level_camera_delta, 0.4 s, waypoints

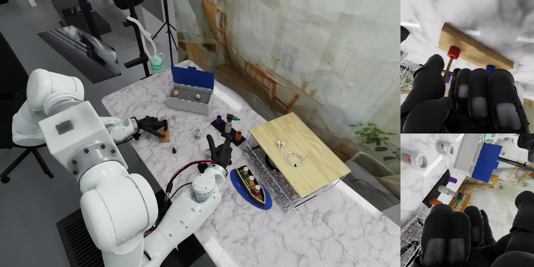R 58 736 521, -38 -21 90, -80 -41 -44, 57, tips -15 -110 196, 7 -171 202, 11 -119 114, 15 -111 103, 21 -115 96. L -197 916 691, 63 72 -29, 41 0 91, 27, tips -28 138 200, -20 163 200, -11 118 119, -7 114 105, 2 117 92. Camera 964, 0 80 60, 100 0 0

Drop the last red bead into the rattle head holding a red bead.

R500500500500500500503t501500500i500500500r500500500 L502522500500500500503t501500500i500499500l500500500
